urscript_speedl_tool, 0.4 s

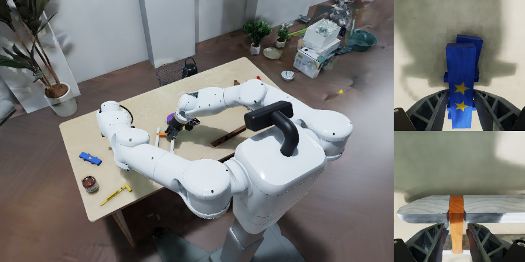R -151 1081 834, -49 87 0, -2 -1 -100, 21. L -363 1067 797, -8 97 24, -96 -1 -28, 27. Camera 1099, 0 78 62, 100 0 0

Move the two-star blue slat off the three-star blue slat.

speedl(in_tool([0.000, 0.000, 0.000, 0.00, 0.00, 0.00]), a=5) # right
rq_move(189) # right
speedl(in_tool([0.006, -0.014, -0.033, 0.00, 0.00, 0.00]), a=5) # left
rq_move(255) # left
